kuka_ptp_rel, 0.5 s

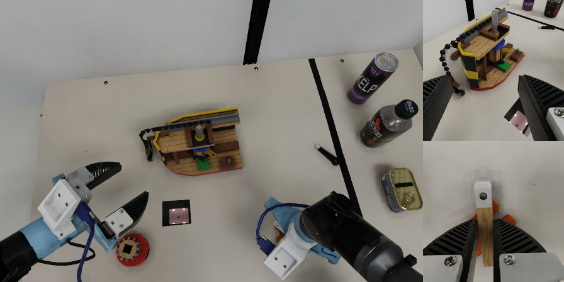R joints 22 75 -32 1 52 -110, 163 -217 28, 0 0 -100, 75 67 0, 15. L joints -5 70 -25 84 -43 -57, 281 104 155, 57 -71 -41, -78 -62 0, 71. Camera 121 -39 710, 38 -4 -92, -11 -99 0

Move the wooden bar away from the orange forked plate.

R: PTP_REL {A1 9.98, A2 2.00, A3 -7.14, A4 -0.20, A5 4.64, A6 28.18}
R: GRIP(0.0)
L: GRIP(71.7)
